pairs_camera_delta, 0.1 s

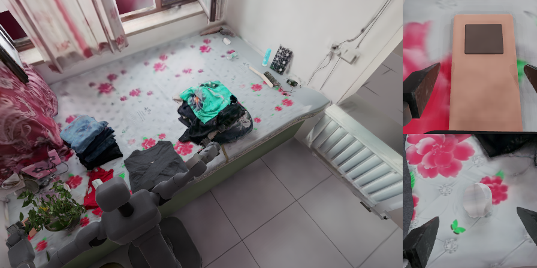R 6 148 1804, -27 15 95, 84 -44 31, 88. L -1283 683 1571, -48 8 87, 67 -60 43, 88. Camera 1701, 0 -58 -82

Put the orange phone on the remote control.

R: position x=+0 y=+0 z=+0 grip=+1 | L: position x=+2 y=+4 z=+7 rotation rx=-0.1 ry=+0.2 rz=+0.0 grip=+1
